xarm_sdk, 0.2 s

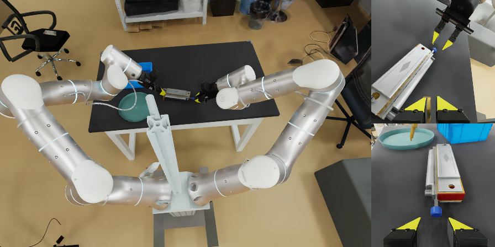R 555 -158 33, 18 68 -71, 97 -26 -1, 30. L 567 62 107, -15 -66 -74, -92 -17 34, 9. Camera -173 -29 1036, 48 -3 -88, -9 -100 -2
right.set_servo_cartesian([554.8, -157.8, 32.7, -179.5, -44.7, 74.6])
right.set_gripper_position(306)
left.set_servo_cartesian([567.2, 61.6, 107.4, 155.4, -35.5, -64.5])
left.set_gripper_position(88)

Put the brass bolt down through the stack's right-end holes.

right.set_servo_cartesian([554.9, -158.0, 32.9, -179.4, -44.7, 74.6])
right.set_gripper_position(304)
left.set_servo_cartesian([574.5, 22.4, 114.5, 157.1, -38.7, -69.5])
left.set_gripper_position(0)
